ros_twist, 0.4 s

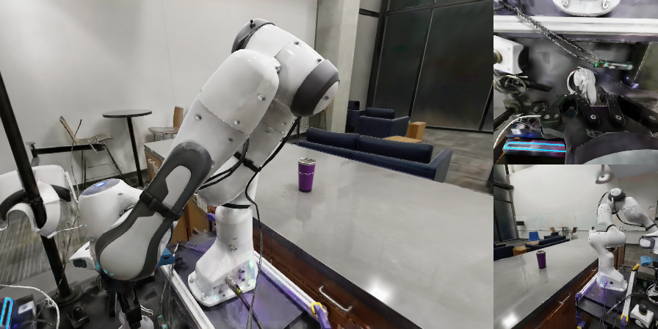R -24 317 88, 0 0 -100, -100 -2 0, 48. Camera -525 341 618, 75 -56 -34, -60 -80 -2

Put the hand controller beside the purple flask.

twist: {linear: {x: -0.001, y: 0.001, z: 0.001}, angular: {x: 0.00, y: 0.01, z: 0.00}}
gripper: {position: 0.000}
